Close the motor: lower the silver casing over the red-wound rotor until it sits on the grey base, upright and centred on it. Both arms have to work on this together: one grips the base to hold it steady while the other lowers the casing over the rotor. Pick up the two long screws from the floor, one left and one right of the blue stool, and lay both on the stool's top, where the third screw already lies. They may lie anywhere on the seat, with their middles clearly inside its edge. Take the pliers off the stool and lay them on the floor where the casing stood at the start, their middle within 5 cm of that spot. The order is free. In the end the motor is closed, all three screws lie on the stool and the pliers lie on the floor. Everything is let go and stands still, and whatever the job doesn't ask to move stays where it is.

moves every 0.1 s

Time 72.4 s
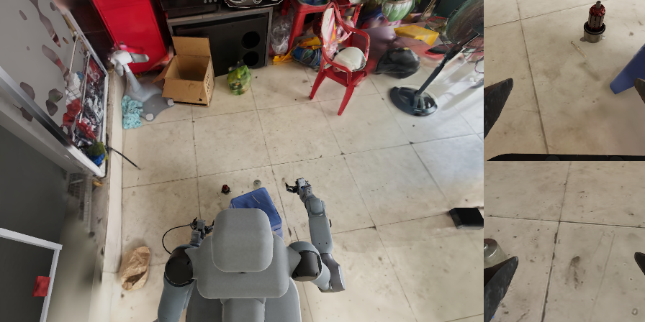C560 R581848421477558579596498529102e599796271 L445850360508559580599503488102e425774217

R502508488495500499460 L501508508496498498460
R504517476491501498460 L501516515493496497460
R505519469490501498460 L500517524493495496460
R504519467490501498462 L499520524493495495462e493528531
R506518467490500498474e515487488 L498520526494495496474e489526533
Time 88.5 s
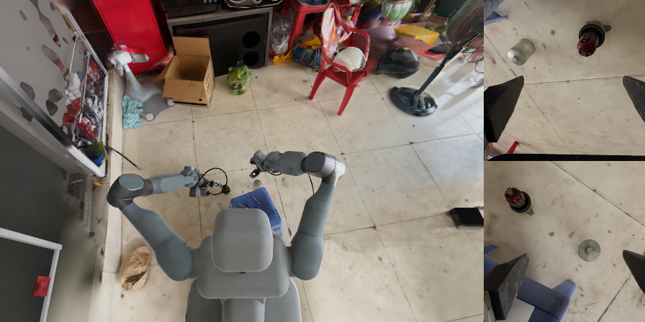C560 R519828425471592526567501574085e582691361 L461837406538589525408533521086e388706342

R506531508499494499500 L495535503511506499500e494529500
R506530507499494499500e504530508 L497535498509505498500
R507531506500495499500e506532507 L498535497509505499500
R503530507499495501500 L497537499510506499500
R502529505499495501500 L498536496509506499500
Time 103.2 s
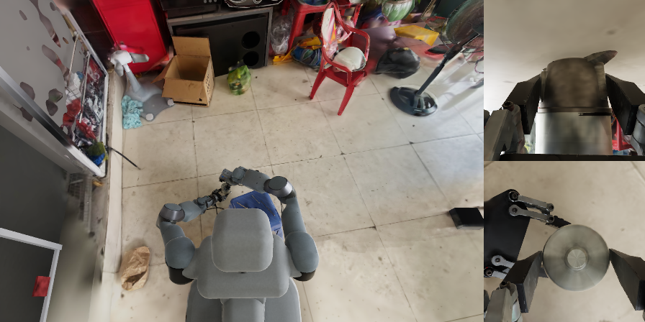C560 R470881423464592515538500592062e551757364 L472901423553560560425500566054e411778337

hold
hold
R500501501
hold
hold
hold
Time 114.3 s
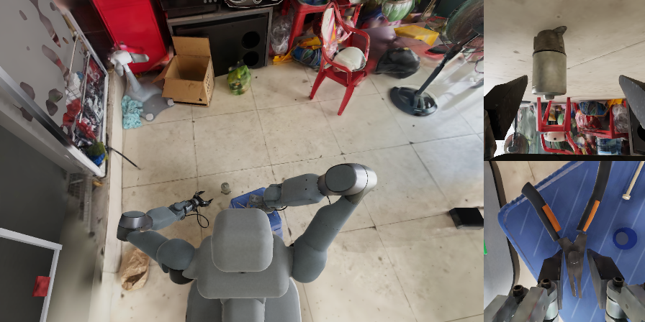C560 R519803348478598498513505599023e587657334 L445877407553560560425500566080e379755321

R502478553502503500490e495488488
R503488548502502500490e488493498
R505493544501502499490
R504496528
R503499528
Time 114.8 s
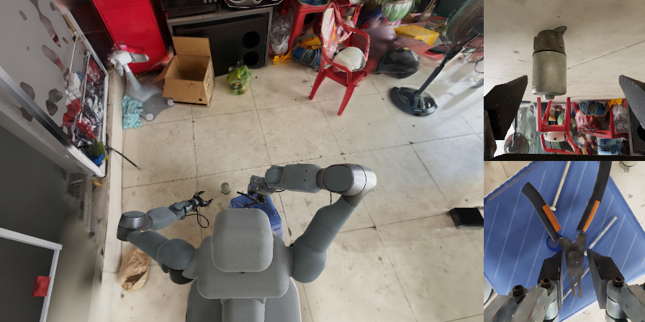C560 R520797367478598500516504599023e584655332 L445877407553560560425500566080e379755321

R504501531
R504500542
R503500527
R502502527
R503503531
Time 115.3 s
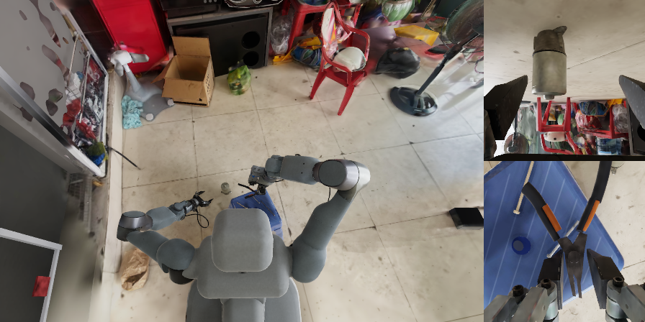C560 R522798380478598499516504599023e582658338 L445877407553560560425500566080e379755321

R504504541
R503502528
R503504527
R504505532499500499490
R505506540
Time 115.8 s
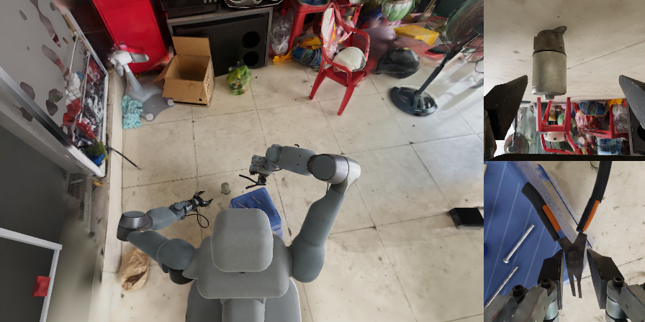C560 R523800395478598499516505599023e579663345 L445877407553560560425500566080e379755321

R503503528e501514512
R503506526e504516513
R501508530
R503510539500502500490
R503506526
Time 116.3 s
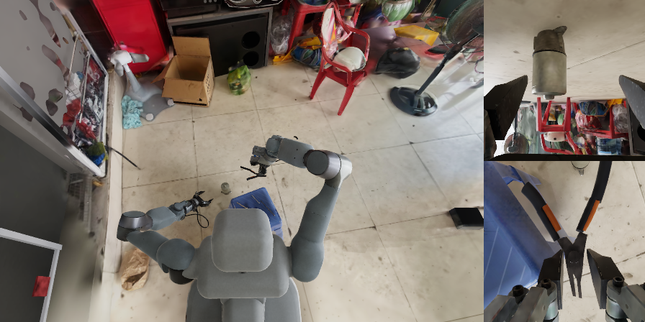C560 R525803409479598499517505598023e577672352 L445877407553560560425500566080e379755321

R504510525e501518512
R504514529e501525516
R504518535500502500490
R502510524
R502514521501502500490
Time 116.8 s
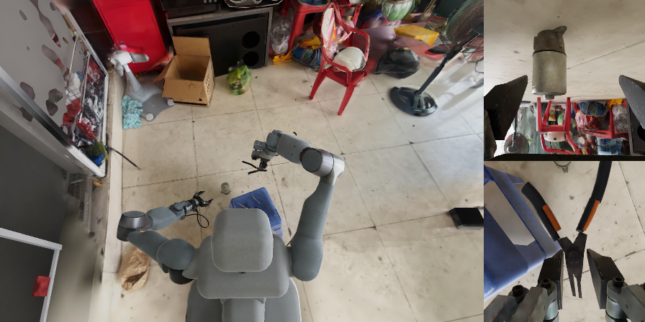C560 R527810421479598499519505598023e576682359 L445877407553560560425500566080e379755321

R503520524
R505527527500503500490e498534516
R504516518e503524509
R503518514501503500490
R502525515501503500490
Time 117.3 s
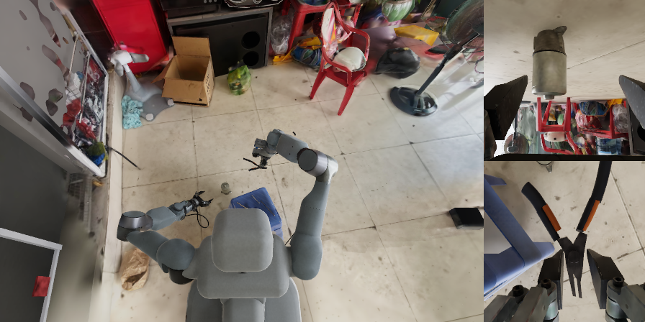C560 R528820430479598501523504597023e576693364 L445877407553560560425500566080e379755321

R505535516500503500490
R503522510e501524507
R504522507501503500490e506523504
R501527506501504501490
R504538504500504500490
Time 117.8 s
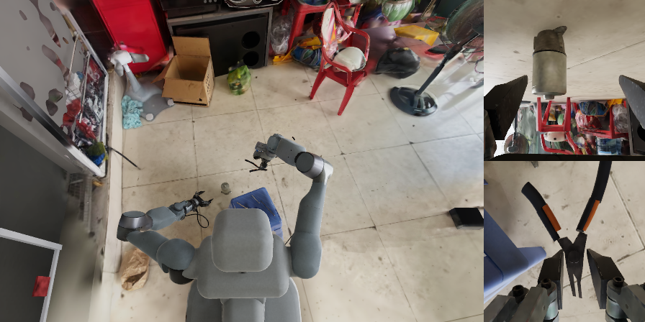C560 R530835434479598502528504596023e576706367 L445877407553560560425500566080e379755321

R503524503
R502522501500503500490
R502527501501504500490
R504538496501504500490e508530501
R502525496e508522500
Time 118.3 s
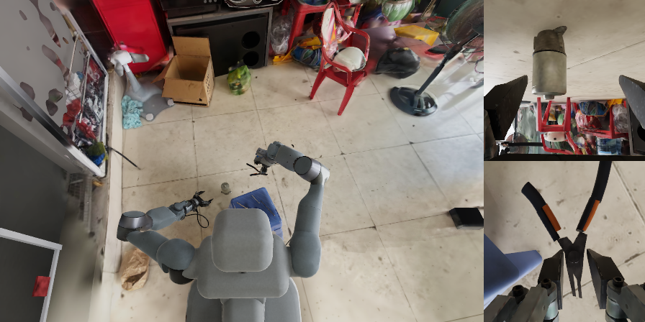C560 R532849433479598504533503594023e576717368 L445877407553560560425500566080e379755321

R501523497500503501490
R501527500501504501490
R504537496500505500490
R502524496
R501523499500502500490
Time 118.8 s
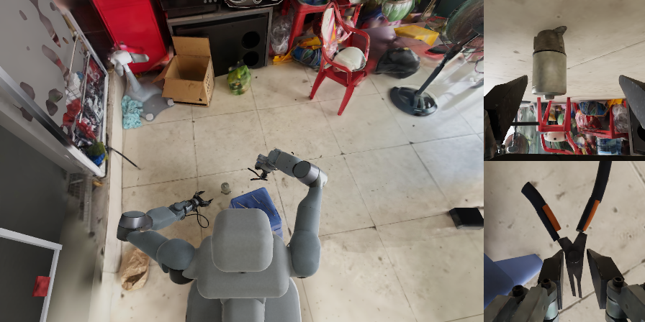C560 R533862431479598505539504592023e577727368 L445877407553560560425500566080e379755321

R501528501501503501490e502527497
R504538496501504501490e502534495
R503525496500503501490
R502523499500503500490
R501528502501504500490
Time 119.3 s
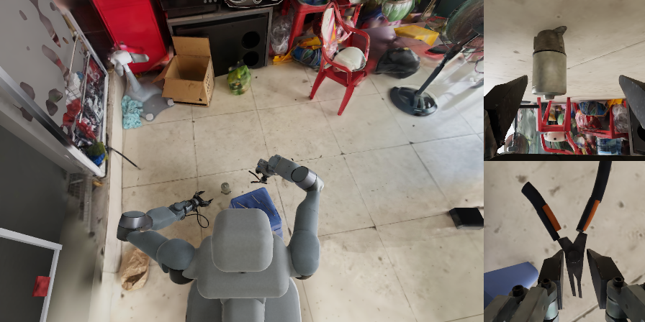C560 R533876430478597507543503590023e576738367 L445877407553560560425500566080e379755321

R502537497501504500490
R502524497
R502523500500502500490e497525493
R500525503501503501490e494530491
R500530497500504501490
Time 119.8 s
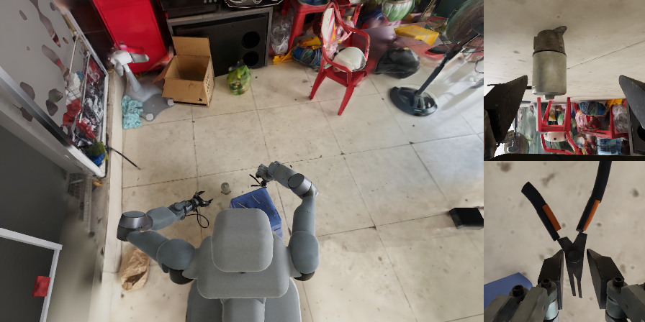C560 R534890429478597509548503588023e573751364 L445877407553560560425500566080e379755321

R501525498
R500513502
R501510503500501500490
R501510502500502500490
R501511501
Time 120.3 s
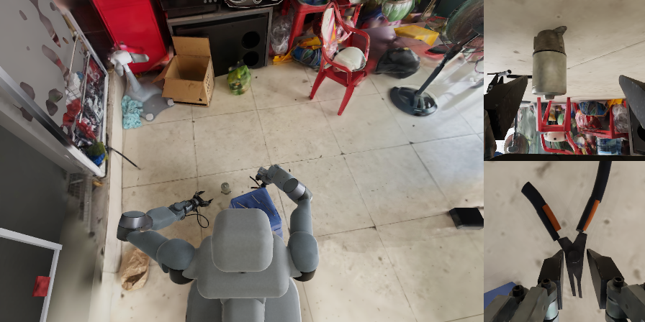C560 R534898428478597509550503587023e569760361 L445877407553560560425500566080e379755321

R500509501
R500507502
R500507502e498512494
R501508501e498512493
R498507501500503501490
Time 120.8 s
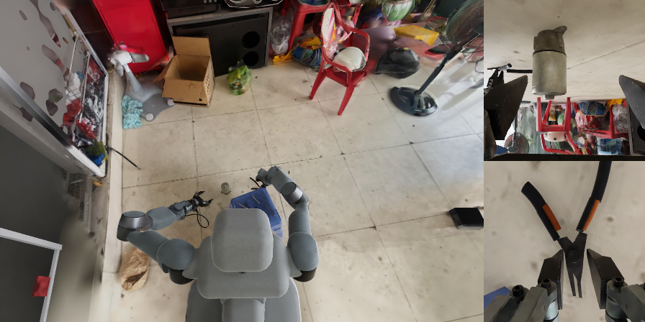C560 R535902428478597509550503586023e566765359 L445877407553560560425500566080e379755321

R499504501
hold
R500499502
R499499502
hold
hold
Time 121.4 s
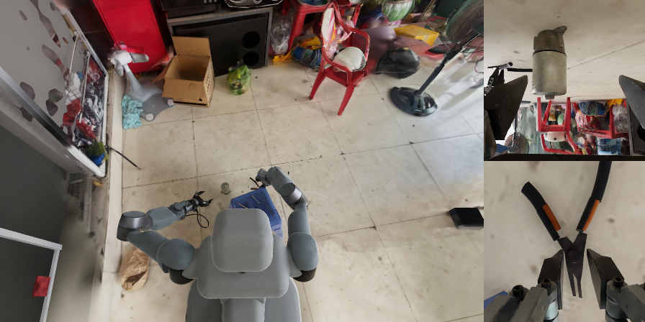C560 R534902429478597510551503586023e565766358 L445877407553560560425500566080e379755321

hold
hold
R500500500500500500518
R500500500500500500518
R500500500500500500516
R500500500500500500505
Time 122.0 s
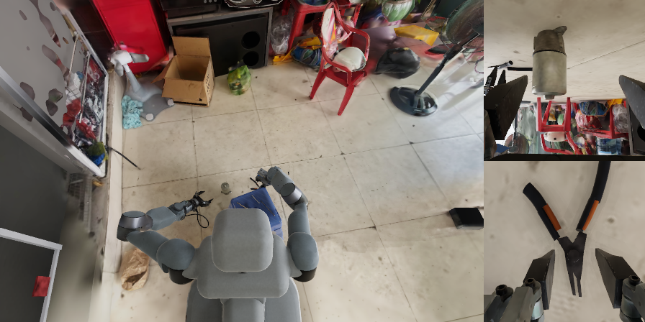C560 R534902429478597510551503586039e566766358 L445877407553560560425500566080e379755321

hold
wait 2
R501490500
R501480500
R501468502
R498462501
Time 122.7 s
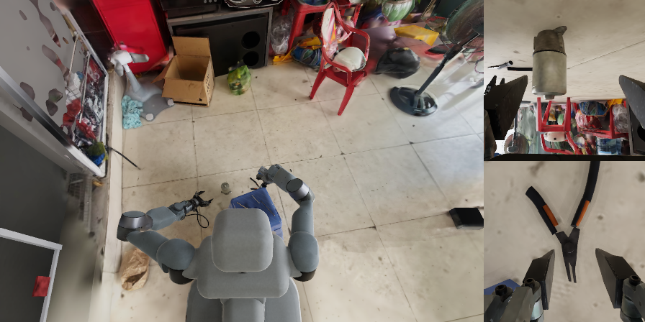C560 R536894429479597510552503585039e573758361 L445877407553560560425500566080e379755321

R499460502
R500460503
R502467503e522476502
R502472503e518481500
R500485500
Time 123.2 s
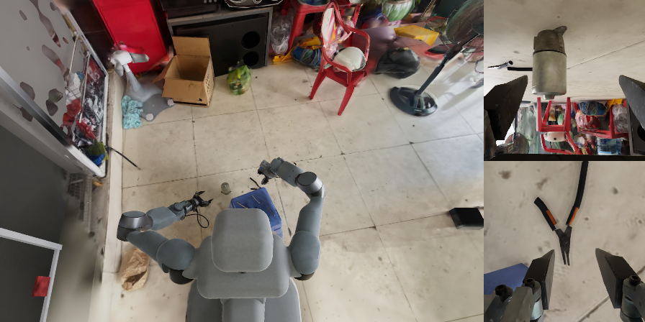C560 R537879431479597510552503585039e583746363 L445877407553560560425500566080e379755321

R499494500
R500500498
R501500498
R501500498
R501500498
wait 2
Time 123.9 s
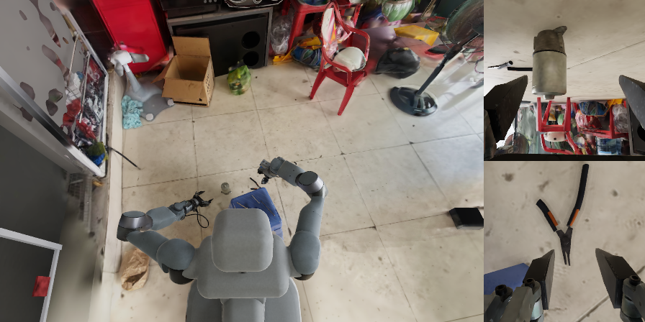C560 R537877431478597510551503586039e584744363 L445877407553560560425500566080e379755321

hold
hold
hold
hold
hold
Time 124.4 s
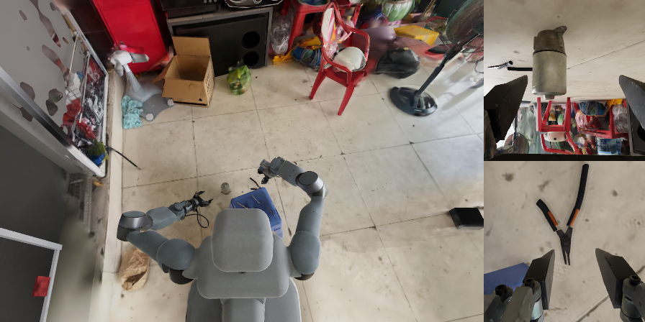C560 R537877431478597510551503586039e584744363 L445877407553560560425500566080e379755321

hold
hold
hold
hold
hold
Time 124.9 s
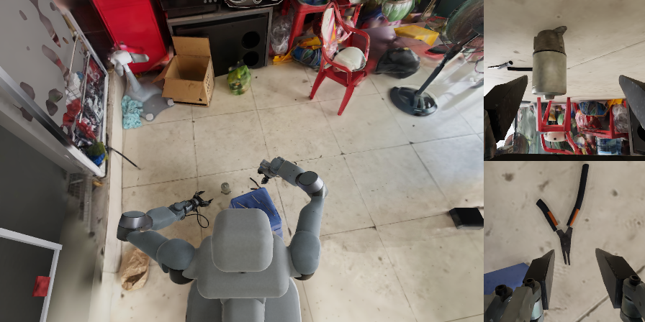C560 R537877431478597510551503586039e584744363 L445877407553560560425500566080e379755321

done
